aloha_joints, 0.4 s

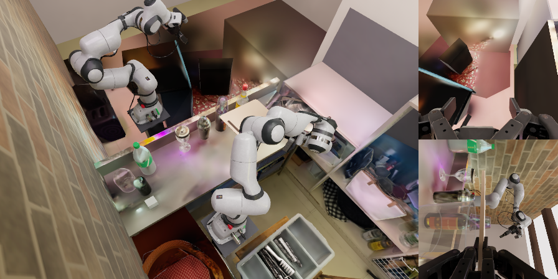R joints -129 -48 120 -113 91 41 117, 427 -205 271, -50 86 3, 0 -4 100, 9. L joints 4 -65 6 -159 4 123 6, 349 531 417, 50 3 -87, 1 -100 -2, 90. Camera -283 -635 1368, 30 42 -86, 81 -58 0
[0.064, -1.128, 0.106, -2.770, 0.069, 2.154, 0.102, 1.00, -2.249, -0.843, 2.087, -1.966, 1.580, 0.714, 2.046, 0.10]

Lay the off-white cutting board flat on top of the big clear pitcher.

[0.064, -1.128, 0.106, -2.770, 0.069, 2.154, 0.102, 1.00, -2.292, -0.865, 2.107, -1.895, 1.592, 0.696, 2.098, 0.00]
